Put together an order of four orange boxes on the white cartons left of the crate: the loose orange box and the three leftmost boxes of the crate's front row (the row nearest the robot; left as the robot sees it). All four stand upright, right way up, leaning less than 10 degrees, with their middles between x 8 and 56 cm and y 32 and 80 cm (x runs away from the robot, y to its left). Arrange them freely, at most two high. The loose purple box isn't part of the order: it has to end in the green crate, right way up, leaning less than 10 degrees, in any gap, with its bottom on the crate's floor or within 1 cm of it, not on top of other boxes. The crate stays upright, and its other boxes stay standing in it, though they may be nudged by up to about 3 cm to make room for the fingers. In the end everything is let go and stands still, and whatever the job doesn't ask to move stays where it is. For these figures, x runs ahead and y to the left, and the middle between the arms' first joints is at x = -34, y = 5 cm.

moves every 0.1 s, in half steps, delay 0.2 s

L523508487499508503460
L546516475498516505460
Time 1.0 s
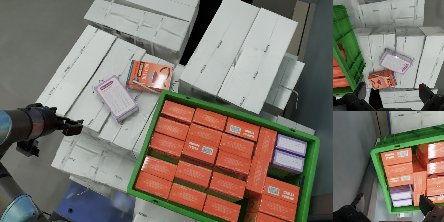C569 R597708240523588542413499549088 L432710327522589541411500546087

L585528454493528509460
L605534444492536512460
L624540434491542514473
L624538434492542514483
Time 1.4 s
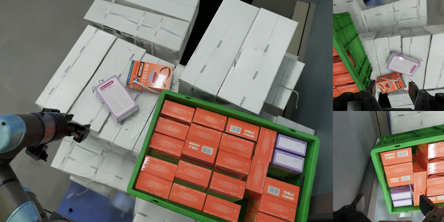C569 R597708240523588542413499549088 L445714320523591535419498558047

L626540433491542514493
L626538433490542513500
L626540433490542513500
L626540433492542512500
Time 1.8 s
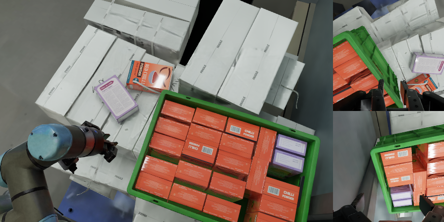C569 R597708240523588542413499549088 L468721308522595523438496578030

L628538432492544514500
L626538433491544514500
L626538433491542514500
L626540433490542513500
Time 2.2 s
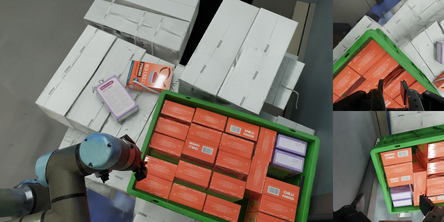C569 R597708240523588542413499549088 L491729295519597512462496592030

L628540432492542512500
L626540433490544513500
L626538431491542514500
L624538432491542514500
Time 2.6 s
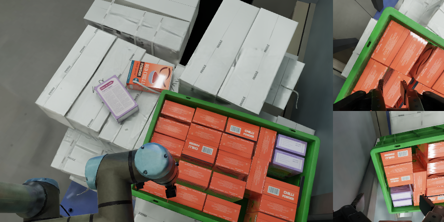C569 R597708240523588542413499549088 L514736283513599502488500599030

L624540432492542514500
L624542434492544514500
L612542441492538512500
L600542448492534512500
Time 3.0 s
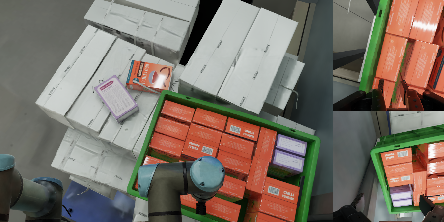C569 R597708240523588542413499549088 L537743271503600494515505599030

L559546468494520507500
L528550485499510503500
L501534497
L502514499
